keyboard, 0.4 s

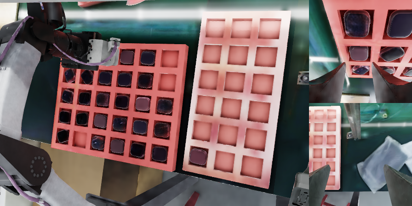R 76 417 -60, 12 57 81, 99 2 -15, 87. L -494 660 184, -1 100 5, -14 5 -99, 42. Camera 723, -40 92 6, 92 40 0

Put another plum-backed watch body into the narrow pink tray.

L> a6 f7 w5 q1 x1
